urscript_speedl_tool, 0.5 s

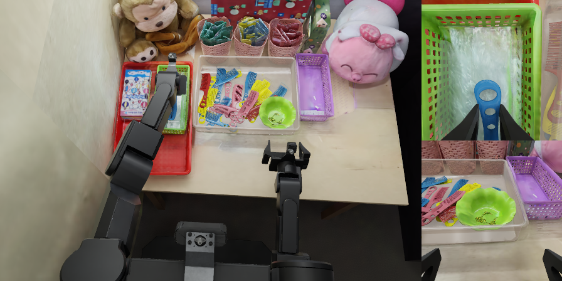R 236 1106 414, 7 34 94, 100 0 -7, 99. L -141 1135 646, 2 93 36, 100 0 -5, 20. Camera 1218, -1 93 36, 100 1 0

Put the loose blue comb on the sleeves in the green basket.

speedl(in_tool([0.000, 0.000, 0.000, 0.00, 0.00, 0.00]), a=5) # right
rq_move(2) # right
speedl(in_tool([-0.008, 0.000, 0.024, -0.01, -0.01, 0.00]), a=5) # left
rq_move(210) # left
